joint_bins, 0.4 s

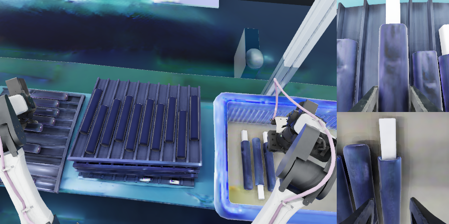R joints -26 134 88 -41 -2 -28, 386 -408 109, 5 2 -100, 3 -100 -2, 37. L joints 30 145 91 -16 -33 -51, 395 557 84, -1 61 -79, 100 -5 -5, 31. Camera 8 -46 1051, 46 3 -89, 10 -100 2

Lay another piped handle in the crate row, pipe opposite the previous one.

128 124 131 122 128 128 103 128 128 129 127 126 128 0
